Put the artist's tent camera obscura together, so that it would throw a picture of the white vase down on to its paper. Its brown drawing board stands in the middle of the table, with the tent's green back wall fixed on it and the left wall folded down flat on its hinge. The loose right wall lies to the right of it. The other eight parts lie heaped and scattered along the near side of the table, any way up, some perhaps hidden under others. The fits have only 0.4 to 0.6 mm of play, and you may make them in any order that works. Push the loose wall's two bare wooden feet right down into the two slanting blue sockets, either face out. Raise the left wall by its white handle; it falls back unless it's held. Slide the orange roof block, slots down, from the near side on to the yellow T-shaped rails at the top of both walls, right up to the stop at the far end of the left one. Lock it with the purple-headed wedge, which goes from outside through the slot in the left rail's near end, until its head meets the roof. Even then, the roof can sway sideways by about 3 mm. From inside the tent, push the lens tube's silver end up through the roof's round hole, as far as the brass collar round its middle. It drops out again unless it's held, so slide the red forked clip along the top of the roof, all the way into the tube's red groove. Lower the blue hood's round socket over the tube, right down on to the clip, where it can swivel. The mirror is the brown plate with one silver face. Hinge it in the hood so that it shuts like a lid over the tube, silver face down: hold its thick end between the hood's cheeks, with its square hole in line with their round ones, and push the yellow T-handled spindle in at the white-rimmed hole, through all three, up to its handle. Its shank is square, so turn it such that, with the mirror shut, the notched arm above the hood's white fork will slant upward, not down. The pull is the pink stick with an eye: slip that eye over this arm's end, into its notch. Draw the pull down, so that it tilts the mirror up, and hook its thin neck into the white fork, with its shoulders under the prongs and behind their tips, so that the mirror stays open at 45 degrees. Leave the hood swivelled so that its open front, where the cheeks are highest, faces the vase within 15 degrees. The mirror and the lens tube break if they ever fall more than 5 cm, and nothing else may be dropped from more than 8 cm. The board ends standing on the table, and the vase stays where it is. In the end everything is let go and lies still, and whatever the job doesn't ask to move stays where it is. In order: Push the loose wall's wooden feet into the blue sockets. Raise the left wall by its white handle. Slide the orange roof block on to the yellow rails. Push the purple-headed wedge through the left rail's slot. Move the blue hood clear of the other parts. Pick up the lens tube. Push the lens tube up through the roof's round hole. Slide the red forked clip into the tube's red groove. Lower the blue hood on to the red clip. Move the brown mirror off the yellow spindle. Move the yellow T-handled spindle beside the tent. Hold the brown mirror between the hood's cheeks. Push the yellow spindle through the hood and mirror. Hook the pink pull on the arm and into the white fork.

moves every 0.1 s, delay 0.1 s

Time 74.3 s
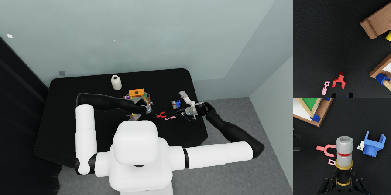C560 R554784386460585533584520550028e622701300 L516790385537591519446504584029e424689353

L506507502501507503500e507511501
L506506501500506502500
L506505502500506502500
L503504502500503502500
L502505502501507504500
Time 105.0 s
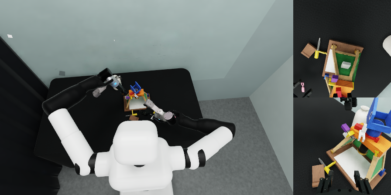C560 R491778392431548553554486583047e607719327 L461758414532594515458500591022e396673339

R490516483494497491500
R491512486495497491500
R493514487494497490500
R491512487495497491500
R494507493498498494500
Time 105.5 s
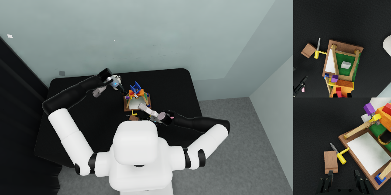C560 R488788382441569542546486588047e602722333 L461758414532594515458500591022e396673339

R496506495497498494500
R497507495496498493500
R495505496497498493500
R496504498497498494500
R496503498498498495500
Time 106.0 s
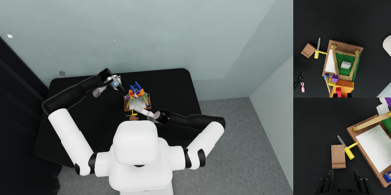C560 R486793378448578535541487590047e597723337 L461758414532594515458500591022e396673339

R497501500499499497500
R497502499496498494500
R498504499494497489500
R496500500495497490500
R496498502499499496500
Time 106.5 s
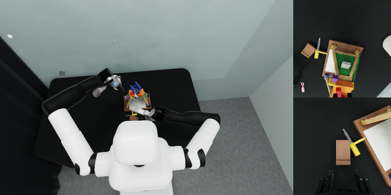C560 R486795376458587526536489593047e592722342 L461758414532594515458500591022e396673339

R498498504
R499499502
hold
hold
R495508504
R491517506499500499500
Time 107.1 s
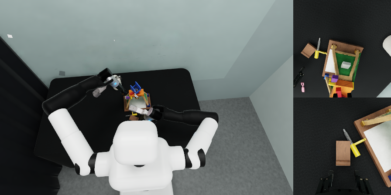C560 R485795376460588526535489593047e589722344 L461758414532594515458500591022e396673339

R490524505
R490524505
R492521504
R493517502e490501506
R496510501500499500460e495498504
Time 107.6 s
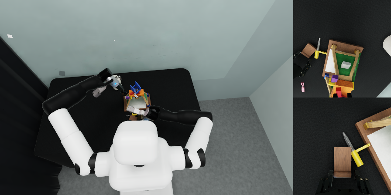C560 R481804380460588526535489593047e583726346 L461758414532594515458500591022e396673339

R500503501500499500460
R501500501500500500461
R501500501500500500461
R501500501500500500461
R501492498
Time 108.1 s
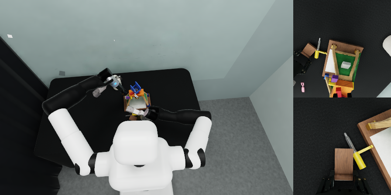C560 R479807380460588525535489593040e582725347 L461758414532594515458500591022e396673339

R501483495
R500469492
R499460490
R499472495
R498488500e501493502
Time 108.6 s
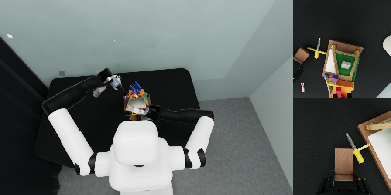C560 R480796376460588524535490593040e584723347 L461758414532594515458500591022e396673339

Re500495502
hold
hold
hold
R511500499498502497490
R523500499495503495490
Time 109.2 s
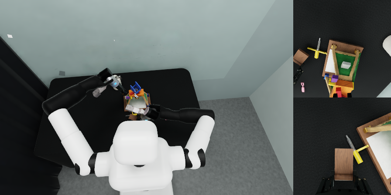C560 R481794376461589524535490593040e585721347 L461758414532594515458500591022e396673339

R532500500495503495490
R535501501495502496490e519477495
R528502500496501497490e515476498
R530505502497502496490
R530508498496502496490
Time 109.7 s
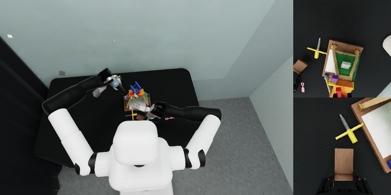C560 R495795376469593518538495592040e591714346 L461758414532594515458500591022e396673339

R529510498496502496490
R517505500e506486499
R510509500498501499490e500488503
R508512501498501498490
R507514500498501498490
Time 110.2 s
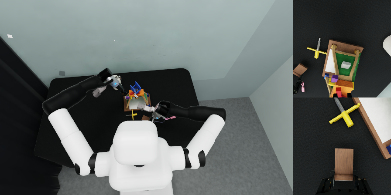C560 R505800376473595514540498592040e595710344 L461758414532594515458500591022e396673339

R504512499498500498490
R503510498
R501508499e495494505
R500508499e495493505
R500507500
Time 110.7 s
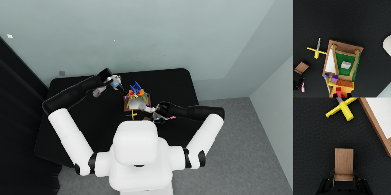C560 R507805376475596512541499591040e594710345 L461758414532594515458500591022e396673339

R500508500
R499506499
R500504498
R499502499
hold
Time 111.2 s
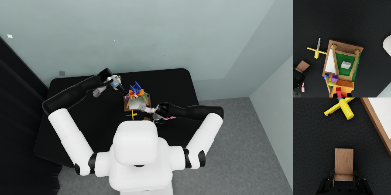C560 R507807376475596513541499591040e593709346 L461758414532594515458500591022e396673339

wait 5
R500500500500500500514
R500500500500500500509
R503486498500500500507 L505494492501504506508
R506471497 L509487485501508512508
R505470501503503503500 L517494477502509513505
R504478502505505505500 L518507474502508511500
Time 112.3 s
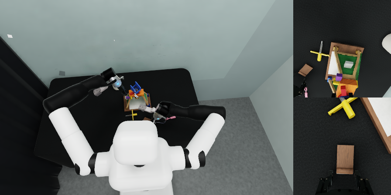C560 R508801375475596512541499591048e595707345 L463756410523596514463495593028e399670340

R503487499504504505500e513491490 L516512475500507508500
R501493499505505506500e513495488 L514517479500505506500
R502497501507506508500 L513524481501504506500
R503500498506507509500 L514529478500505506500
R503502497505508508500 L513531480499505505500
